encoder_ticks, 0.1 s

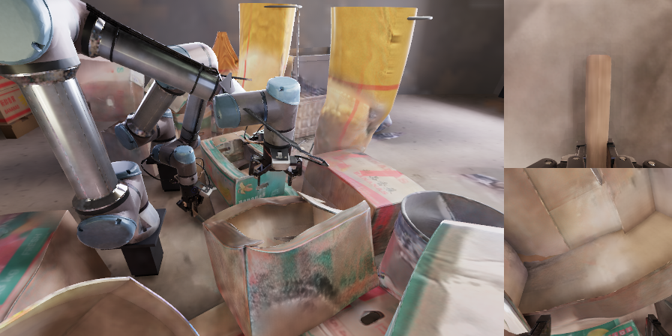R joints -81 -88 -120 -61 101 -75, 448 -260 361, 1 20 -98, -100 9 1, 88. L joints -124 -136 -156 22 91 19, 137 1 36, 0 1 -100, 78 62 0, 21. Camera 328 -871 803, 7 85 -53, 100 -9 0
1130,1052,686,1358,3195,1197,88,641,496,268,2301,3078,2262,21

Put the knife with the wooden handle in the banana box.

1130,1052,686,1358,3195,1197,88,653,563,278,2227,3075,2313,10
